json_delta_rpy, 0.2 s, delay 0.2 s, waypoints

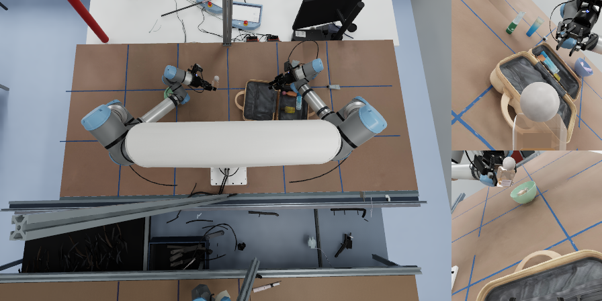R 515 -291 212, -10 81 -58, 88 -19 -42, 43. L 501 94 232, -6 -81 -58, -72 -37 59, 47. Camera -175 29 1620, 18 0 -98, -3 -100 0

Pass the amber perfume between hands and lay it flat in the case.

{"right": {"position": {"x": -8.3, "y": 107.4, "z": 62.9}, "rotation": {"roll": 21.2, "pitch": 15.0, "yaw": -1.0}, "grip": 0.50}, "left": {"position": {"x": -3.5, "y": -150.6, "z": 55.6}, "rotation": {"roll": -30.5, "pitch": 0.9, "yaw": 2.8}, "grip": 0.08}}
